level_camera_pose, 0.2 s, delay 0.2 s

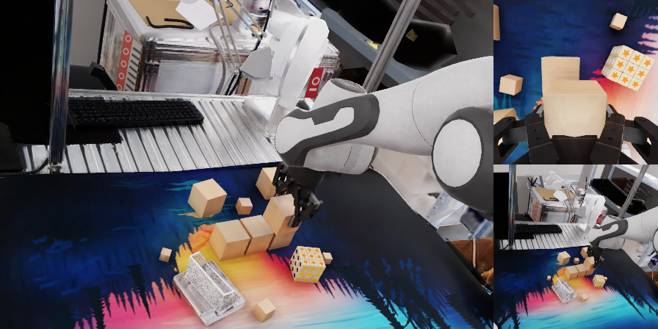R 299 695 842, -2 100 2, 52 2 -85, 57. Camera 822, 17 57 80, 96 -29 0
R575674460498600502552502415057

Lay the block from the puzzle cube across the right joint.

R571676465500600500550500413017
